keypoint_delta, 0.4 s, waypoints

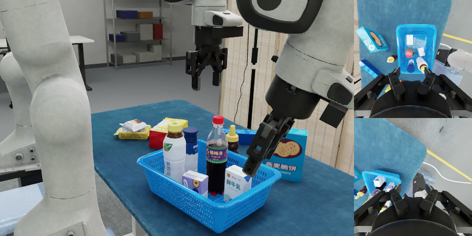R 143 261 538, -28 94 18, -55 0 -84, 72. L 82 219 923, 0 100 0, -74 0 -68, 72. Camera 552, 0 33 95, 100 -1 0

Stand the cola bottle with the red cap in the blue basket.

R500500500497500496502500504 L500503501496500496503501502
